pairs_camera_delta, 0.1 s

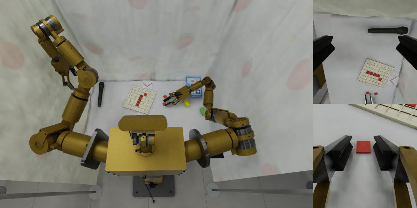R 79 -10 1380, -78 44 45, -23 -86 45, 35. L -514 -136 1039, -2 46 89, -4 -89 46, 91. Camera 1248, -1 -46 -89

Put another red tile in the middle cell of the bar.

R: position x=+0 y=+1 z=+1 rotation rx=-0.1 ry=+0.3 rz=-0.1 grip=+1 | L: position x=+0 y=+0 z=+0 rotation rx=+0.0 ry=+0.0 rz=+0.1
